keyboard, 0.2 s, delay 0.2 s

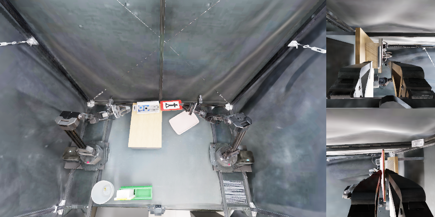R 161 990 523, -89 2 46, 1 100 -3, 3. L -229 991 483, 95 4 31, 3 -100 2, 31. Camera 1135, 2 90 44, 100 -3 0

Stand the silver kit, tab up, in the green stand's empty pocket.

R> x3 L> f1 x1
